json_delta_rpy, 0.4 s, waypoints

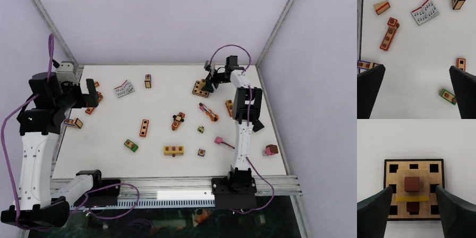R 554 -212 51, 28 82 -50, 95 -33 0, 58. L 289 299 322, 87 -4 -50, -5 -100 0, 87. Camera -154 -36 928, 48 -3 -88, -2 -100 2

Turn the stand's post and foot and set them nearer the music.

{"right": {"position": {"x": 0.9, "y": -2.7, "z": -0.1}, "rotation": {"roll": -0.4, "pitch": -0.1, "yaw": -0.3}, "grip": 0.19}, "left": {"position": {"x": -0.2, "y": -0.6, "z": -0.2}, "rotation": {"roll": 0.6, "pitch": -0.6, "yaw": -0.3}}}
